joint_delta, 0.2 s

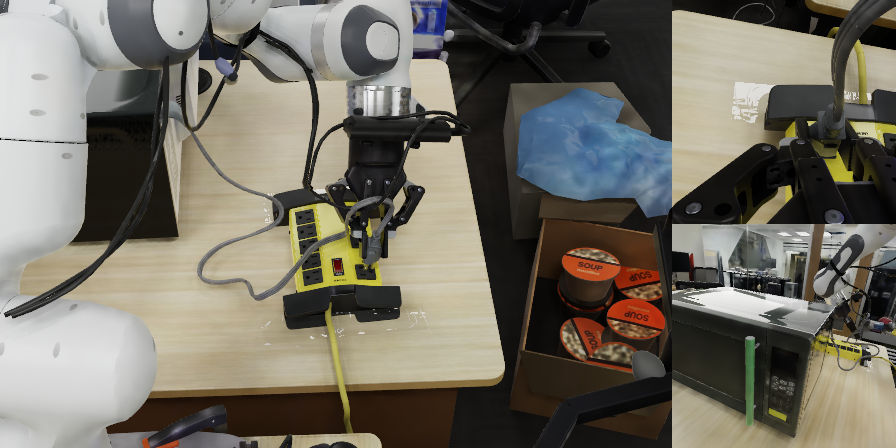R joints -10 41 -29 -100 -3 101 -45, 349 -360 84, -68 6 -73, -7 99 15, 24. Camera -523 -258 1087, 68 -4 -74, -6 -100 0

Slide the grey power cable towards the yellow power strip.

R502489499490496503495477
